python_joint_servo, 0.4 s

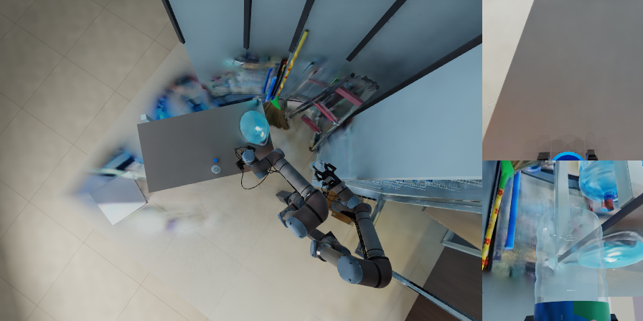R joints 134 -84 124 -191 -49 -19, 198 408 228, 2 93 -36, -100 2 0, 53. L joints 182 -82 110 -118 -89 96, -153 710 40, -1 0 -100, 6 100 0, 29. Camera -272 614 1488, 6 9 -99, 82 -58 0
right.servo_j([2.340, -1.465, 2.160, -3.331, -0.851, -0.337])
right.gripper.move(0.053)
left.servo_j([3.176, -1.438, 1.920, -2.058, -1.550, 1.678])
left.gripper.move(0.029)

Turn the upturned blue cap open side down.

right.gripper.move(0.013)
left.servo_j([3.378, -1.349, 1.863, -1.989, -1.980, 1.826])
left.gripper.move(0.000)
